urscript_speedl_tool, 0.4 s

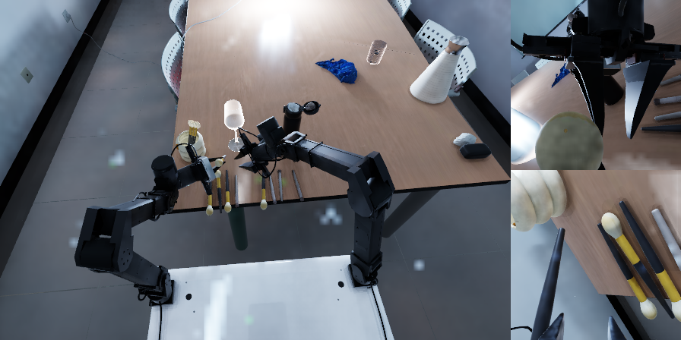R -67 738 548, -73 66 19, 51 70 -50, 27. L -126 696 521, 83 9 55, 37 66 -66, 13. Camera 881, -1 82 57, 100 2 0

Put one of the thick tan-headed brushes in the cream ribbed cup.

speedl(in_tool([0.016, 0.056, -0.017, -0.38, 0.23, -0.39]), a=5) # right
rq_move(175) # right
speedl(in_tool([-0.033, -0.128, -0.042, 0.18, -0.48, -0.50]), a=5) # left
rq_move(255) # left
